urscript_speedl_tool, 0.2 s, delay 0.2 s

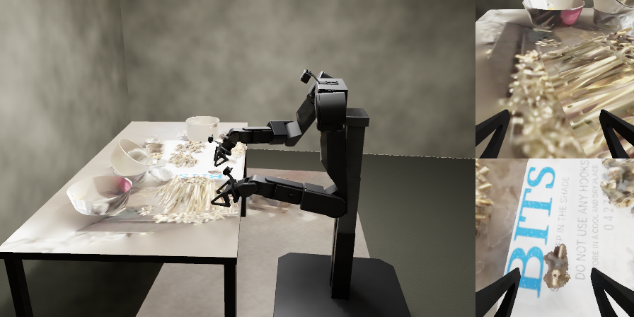R -111 759 2030, -56 83 -7, -10 2 99, 78. L -86 743 1583, -91 39 15, 16 -1 99, 99. Camera 819, 0 34 94, 100 0 0

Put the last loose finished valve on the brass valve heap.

speedl(in_tool([-0.024, 0.006, 0.059, -0.04, 0.03, -0.02]), a=5) # right
rq_move(57) # right
speedl(in_tool([0.000, 0.000, 0.000, 0.00, 0.00, 0.00]), a=5) # left
rq_move(2) # left
